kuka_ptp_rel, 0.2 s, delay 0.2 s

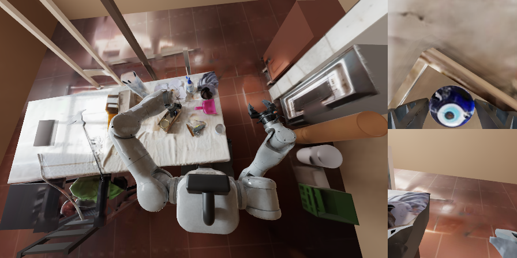R joints -94 -78 123 -128 0 50 48, 459 -310 219, 93 24 -29, 26 -97 1, 79. L joints 160 58 -124 -75 -47 19 -50, 483 257 22, 0 1 -100, -100 0 0, 41. Camera 147 9 870, 22 10 -97, 3 -100 -9

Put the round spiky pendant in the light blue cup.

L: PTP_REL {A1 -0.34, A2 0.48, A3 0.73, A4 0.01, A5 -0.49, A6 -0.25, A7 0.20}
L: GRIP(56.2)
